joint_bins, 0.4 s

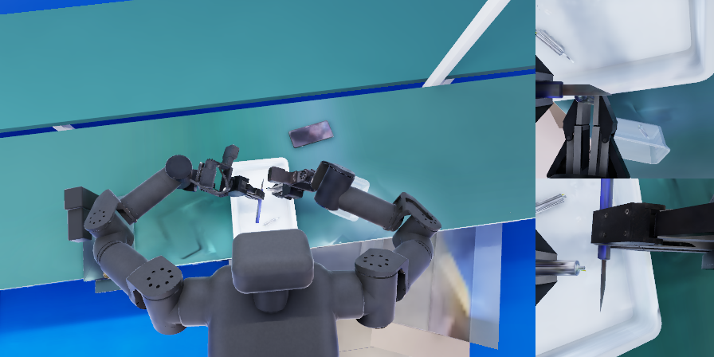R joints -36 -43 56 -127 -21 64 37, 349 -37 126, 8 54 -84, 99 -14 0, 13. L joints -54 49 -72 -98 143 53 30, 326 28 157, -17 -72 -67, -10 -66 74, 15. Camera 23 1 1298, 30 -1 -95, -4 -100 -1

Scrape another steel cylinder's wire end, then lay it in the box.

138 127 119 124 123 129 121 0 134 124 134 130 126 129 132 0
